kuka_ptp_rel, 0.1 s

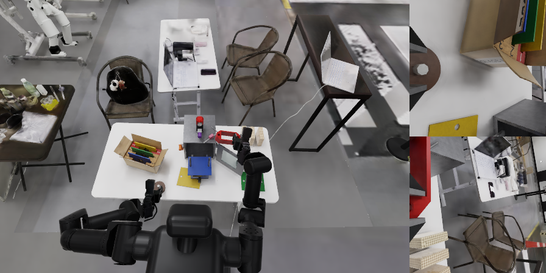R joints -35 -9 -4 -109 -40 78 -26, 635 -224 292, 87 7 -49, 1 -99 -13, 27. L joints -12 74 -60 -131 74 0 55, 366 245 76, 76 0 -65, 0 -100 0, 40. Camera -106 -48 1380, 56 2 -83, 6 -100 2

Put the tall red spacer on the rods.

R: PTP_REL {A1 0.58, A2 1.57, A3 0.18, A4 -1.98, A5 -0.08, A6 1.40, A7 -1.70}
R: GRIP(0.0)
L: GRIP(39.8)
